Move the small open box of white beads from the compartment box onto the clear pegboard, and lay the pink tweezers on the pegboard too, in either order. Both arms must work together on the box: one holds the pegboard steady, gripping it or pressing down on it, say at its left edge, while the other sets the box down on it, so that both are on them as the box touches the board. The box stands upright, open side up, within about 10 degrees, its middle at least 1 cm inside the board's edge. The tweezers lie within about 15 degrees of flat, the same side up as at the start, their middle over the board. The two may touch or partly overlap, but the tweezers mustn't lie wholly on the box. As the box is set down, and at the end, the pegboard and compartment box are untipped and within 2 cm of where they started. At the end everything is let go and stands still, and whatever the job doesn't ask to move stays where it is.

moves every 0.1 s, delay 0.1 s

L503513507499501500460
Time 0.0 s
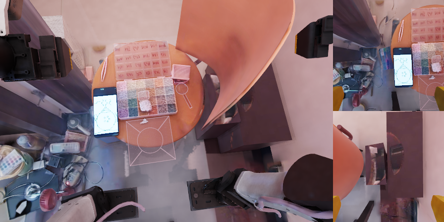C572 R585581313493589545599502511094 L445582298496588548599498511094

L506526514498502500460
L509535519498502500460
L507525513498500500468
L506525513498500500481
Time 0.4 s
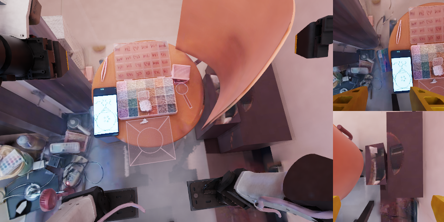C572 R585581313493589545599502511094 L447591302498588547600498508035

L505528517499500501495
L507535520498501501500
L505528513497500500500
L505527513497500500500
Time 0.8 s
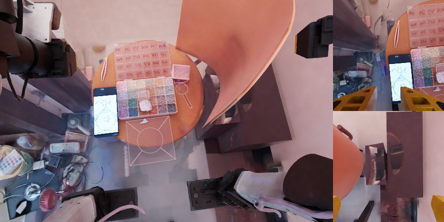C572 R585581313493589545599502511094 L449601308499589546600498506023

L505528517498501501500
L507535521497502501500
L505528514497501500500
L504527514497501500500
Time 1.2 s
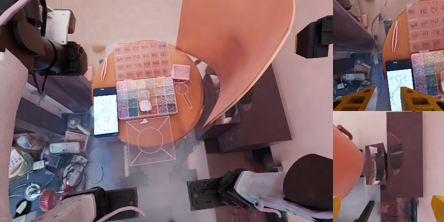C572 R585581313493589545599502511094 L451611314500590543600499503023

L505528518498501501500
L507535521497503501500
L505530513496502500500
L504528514496502500500
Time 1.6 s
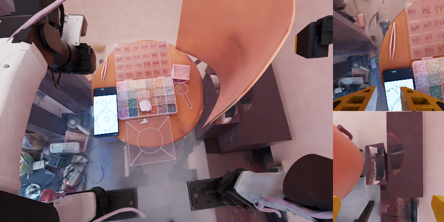C572 R585581313493589545599502511094 L452620320501591541600499501023

L504528519498503501500
L506535522497504501500
L505528514497504501500
L504526512497504501500
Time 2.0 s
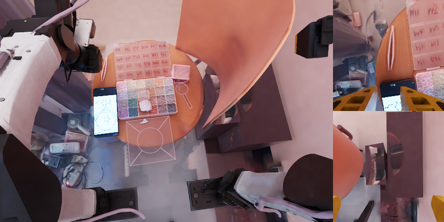C572 R585581313493589545599502511094 L453630326502592538600498499023

L503522514498504501500
L504523515498504501500
L504519514498504501500
L503512514500504501500
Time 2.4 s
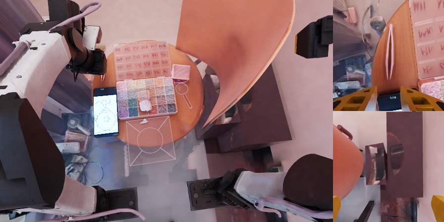C572 R585581313493589545599502511094 L454640329503594534600498497023

L503507515502503501500
L502503515503503501500
L502501514503502501500
L502502514503502501500
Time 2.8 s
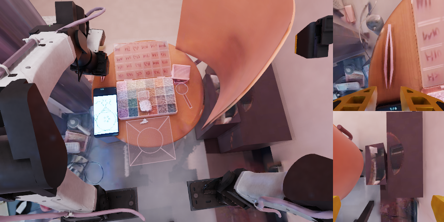C572 R585581313493589545599502511094 L454644330503595532600498495023

L502502514503502501500
L503502513502502501500
L503500512
L502497512503502500500
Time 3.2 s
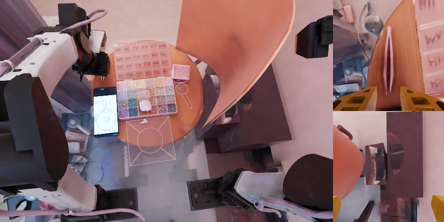C572 R585581313493589545599502511094 L454647331503595531600498495023

L501494512504502501500
L501493512504502501500
L501493511503501501500
L501493511503501501500
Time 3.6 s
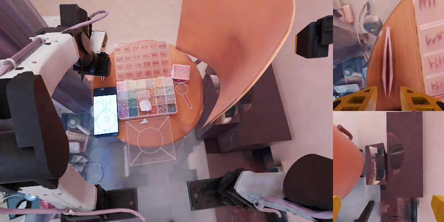C572 R585581313493589545599502511094 L454647332503595532600499494023

L501494509
L501497505
L500500502
hold
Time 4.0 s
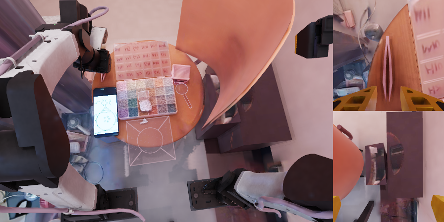C572 R585581313493589545599502511094 L455646334503594534600499493023

hold
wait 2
L500507502
L499514503
L499514500
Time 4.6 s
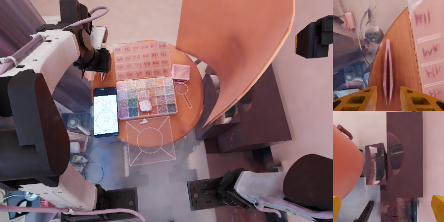C572 R585581313493589545599502511094 L455647336503593535600499493023

L499516495
L499517494
L500516492
L500519488496501499500
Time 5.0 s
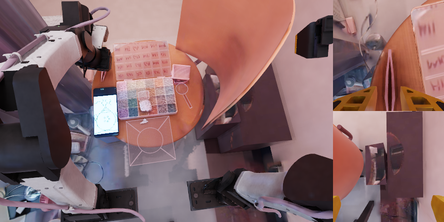C572 R585581313493589545599502511094 L454649338503593538600500493023

L500520487496501499500
L500520488496500499500
L499521487495500499500
L499520487495499499500
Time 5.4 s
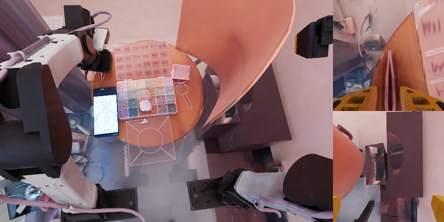C572 R585581313493589545599502511094 L454652338503592538600500492023

L499520488495499499500
L499517488496499499500
L499514487496499499500
L499512487496499499500
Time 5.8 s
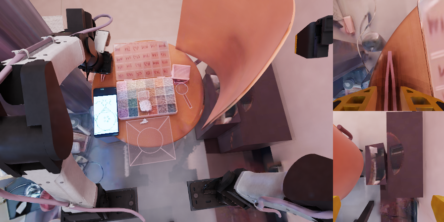C572 R585581313493589545599502511094 L454654339503593537600500492023

L499511488496499499500
L499510488496499499500
L499511487496499499500
L500508490497499499500
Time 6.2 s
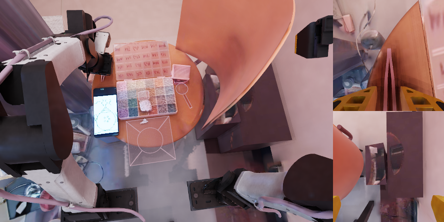C572 R585581313493589545599502511094 L454655337503593536600500492023

L500505494
L500503496
L500503496
L501503496
L501503496
L500503496499500500478
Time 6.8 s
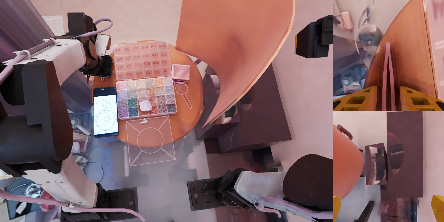C572 R585581313493589545599502511094 L455656337503594535600500492023

L500503496499500500478
L500503495498500500490
L500503495498500500490
L500503495498500500490
L500503496
L500503496
L500503496
L500503496
L500502497
L500502497
L500502497
L500502497
L500494499
L500486500
L500478501
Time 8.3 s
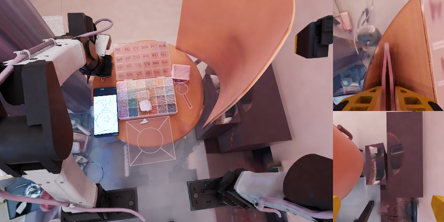C572 R585581313493589545599502511094 L455656336504594535600499492012

L500471505
L499463509504500501490
L498455514507500501490
L506445507510501501490
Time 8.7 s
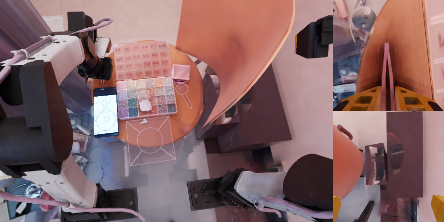C572 R585581313493589545599502511094 L455655331505597525600497492012

L515437500513503501490
L522441492514504501490
L529455482511504500490
L528470478507503500490
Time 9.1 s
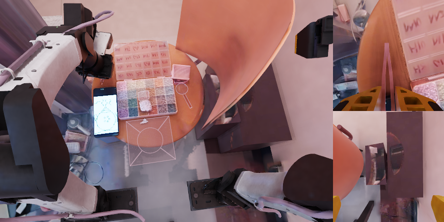C572 R585581313493589545599502511094 L460643327505595530599498488012

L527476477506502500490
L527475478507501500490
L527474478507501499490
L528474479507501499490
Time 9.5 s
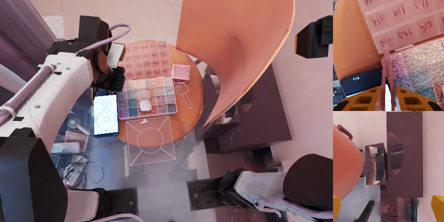C572 R585581313493589545599502511094 L469640316507595530598499483012

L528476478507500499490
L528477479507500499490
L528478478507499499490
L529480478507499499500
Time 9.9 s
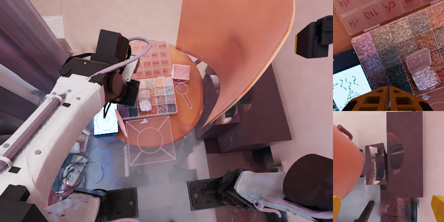C572 R585581313493589545599502511094 L479637305508595531598499478000

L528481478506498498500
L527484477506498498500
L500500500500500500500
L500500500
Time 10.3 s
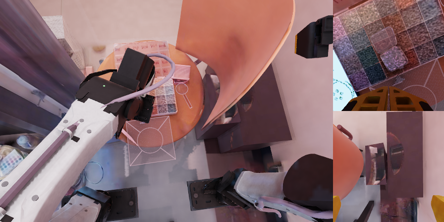C572 R585581313493589545599502511094 L488636296509594532597499475000

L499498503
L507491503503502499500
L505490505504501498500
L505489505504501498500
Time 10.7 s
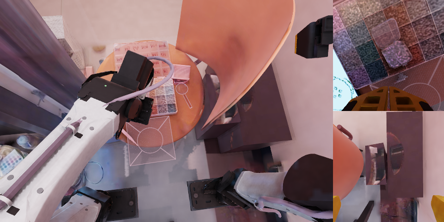C572 R585581313493589545599502511094 L487639295507596529597500476000

L504489505504501498500
L505489506504501498500
L504489506504501498500
L502490501503493498526
L499492497501485497526
L496495493499477497515
L493498491498473498500
L492500490498471498500
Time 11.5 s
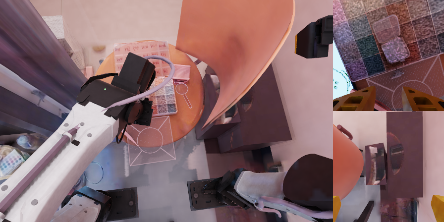C572 R585581313493589545599502511094 L487637293506596529599498487026

L491501489498471498500
L489504487497470499500
L489506485496470499500
L489506485496470499500
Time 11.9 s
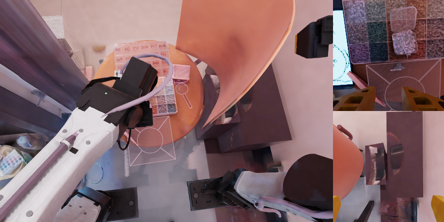C572 R585581313493589545599502511094 L485637289501596526599495514026

L489506486496470499500
L489506486497470499500
L489507486497470500500
L489508485496470500500
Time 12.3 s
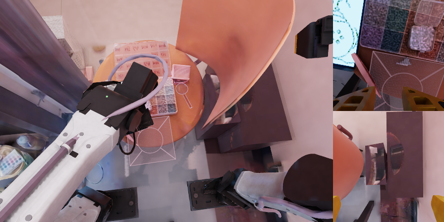C572 R585581313493589545599502511094 L484638286497597523593494537026

L490508487497473500500
L491507489497478500500
L492508491498482501500
L493509493498485501500
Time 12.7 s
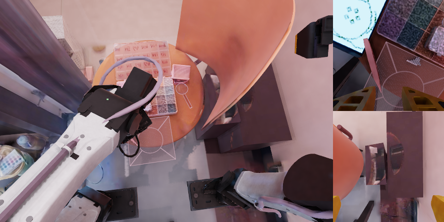C572 R585581313493589545599502511094 L482639282494598517579494561026

L493510493498487501500
L493511493498488501500
L493510493498490501500
L494508495499492501500
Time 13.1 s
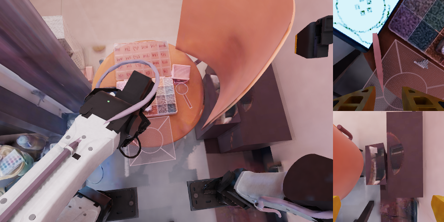C572 R585581313493589545599502511094 L481641280492599514572496569026

L496505498500495501500
L496504499500496501500
L497503500500497501500
L497503500
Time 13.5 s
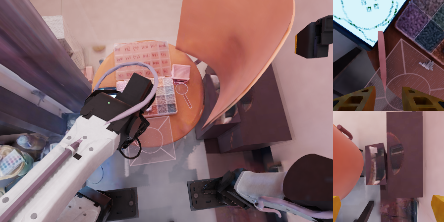C572 R585581313493589545599502511094 L480642279492599513569496572026

L497503500
L497502500
L498501500
hold
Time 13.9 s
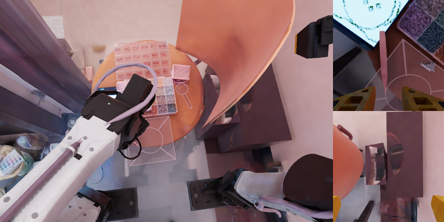C572 R585581313493589545599502511094 L480643279491599513568497573026

hold
hold
hold
L497509500497499500500
L496516499495499500500
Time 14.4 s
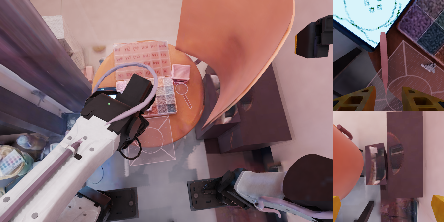C572 R585581313493589545599502511094 L480643279491599513568497573026

L495520497494499500500
L497519496494500500500
L499515497496501499500
L500513498496501498500
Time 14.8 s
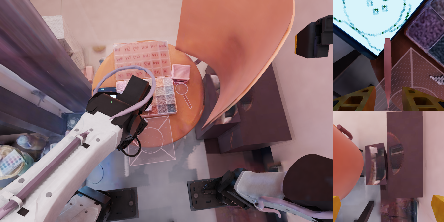C572 R585581313493589545599502511094 L478649279489599510566500575026

L501509497497501498500
L502509497497502498500
L502509497497502498500
L502510497497502499500
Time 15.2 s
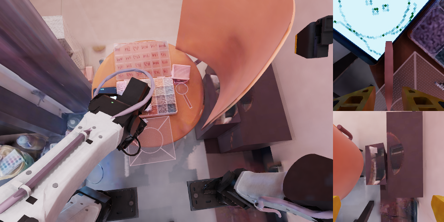C572 R585581313493589545599502511094 L478651279489599509566501575026

L502510497497502499500
L502507497498501498500
L502504497
L502502498
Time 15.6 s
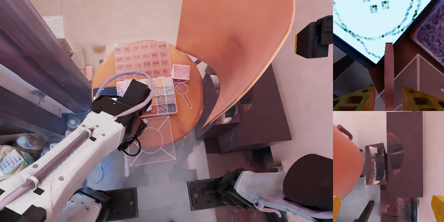C572 R585581313493589545599502511094 L478654279489599508566501575026

L502501499
L502501499
L502501499
L502501499
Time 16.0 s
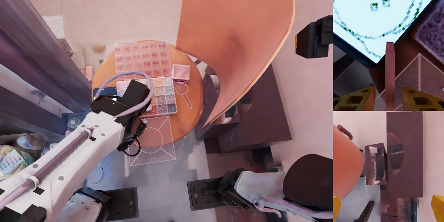C572 R585581313493589545599502511094 L478654279490599508566501575026

hold
hold
hold
hold
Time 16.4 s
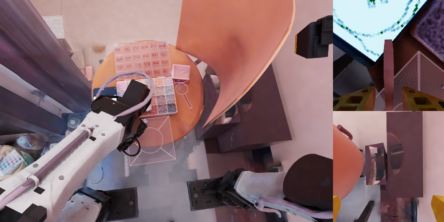C572 R585581313493589545599502511094 L478654279491599507567501574026

L499501500500500501480
L499501500500500501480
L499501500500500501493
hold
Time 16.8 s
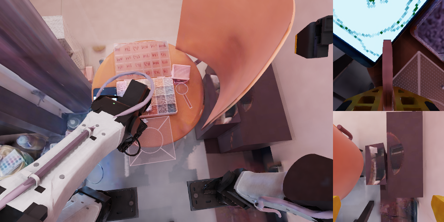C572 R585581313493589545599502511094 L478654279491599507567501574007

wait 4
L499496500
L499492500
L500485501
L500479502
L508476507503507502500
L516474512504513504500
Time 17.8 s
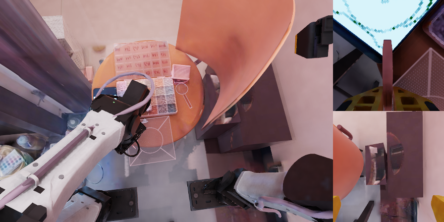C572 R585581313493589545599502511094 L477653276488599502567506574007

L519478513504519507500
L518485511503521509500
L514490508502521510500
L512491507501522511500
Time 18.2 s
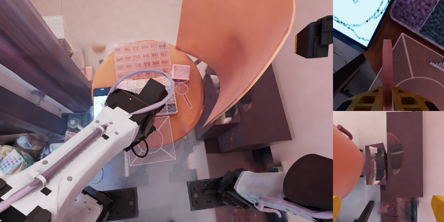C572 R585581313493589545599502511094 L482649277482598506579511560007

L511491508501522511500
L511491508501523511500
L509491508501523511500
L509491508501523511500
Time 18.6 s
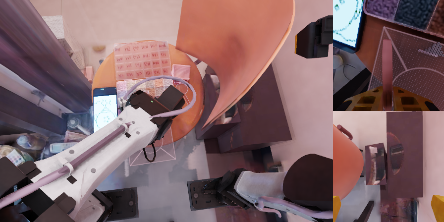C572 R585581313493589545599502511094 L485650277472596509589522541007

L508491509501523511500
L508491509501524511500
L508490509501524512500
L509490508501524512500
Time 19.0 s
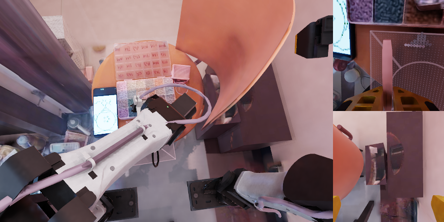C572 R585581313493589545599502511094 L487650277463592515592534519007

L510490509501524512500
L510490509501523512500
L511490510500523512500
L512490510500523511500
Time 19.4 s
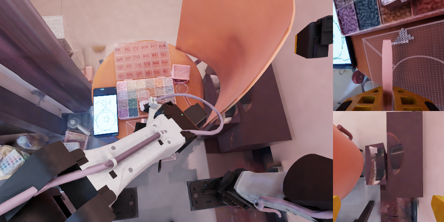C572 R585581313493589545599502511094 L488650277457588522590544499007

L513490510500524511500
L514491509500524512500
L517493510500524512500
L518494510501522510500
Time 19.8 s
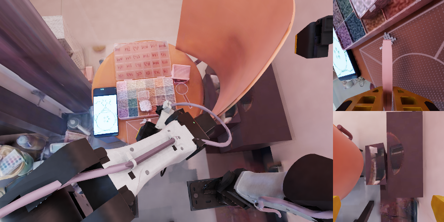C572 R585581313493589545599502511094 L491650278452582532579556474007

L516493509501517507500
L514495508502512504500
L514497508502509502500
L515499507502508502500
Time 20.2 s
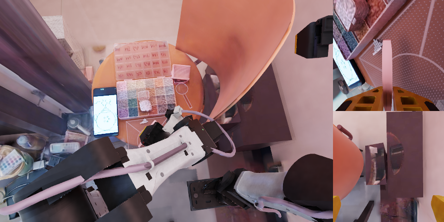C572 R585581313493589545599502511094 L493651278450578538568563461007

L514499505502507502500
L514499505502506501500
L513496506503504499500
L512494506503503498500
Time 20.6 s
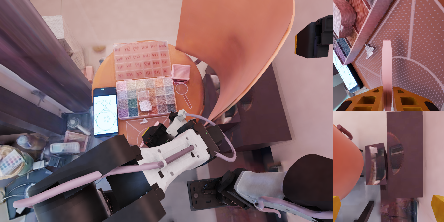C572 R585581313493589545599502511094 L494653278449576540562565456007

L511494506503502498500
L511494506503502498500
L511494506503502497500
L511494506502502497500
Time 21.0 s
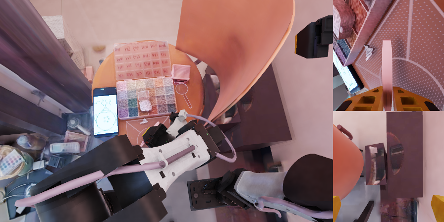C572 R585581313493589545599502511094 L494653278449576541562565456007

L508495505
L505496503
L502497501
L501498501
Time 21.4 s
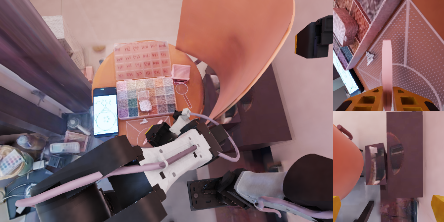C572 R585581313493589545599502511094 L496652280451576543562565456007

L501498500
L501498500
L501498500
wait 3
L501502500
L500505500
L499507500
L497508499
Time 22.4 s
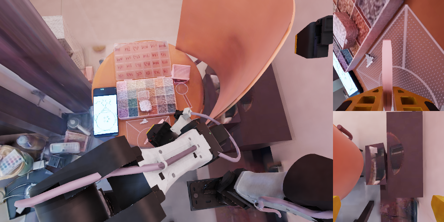C572 R585581313493589545599502511094 L497652280453576544563564456007

L496509497
L494509497499499503500
L493509496498499504500
L492509496498499504500
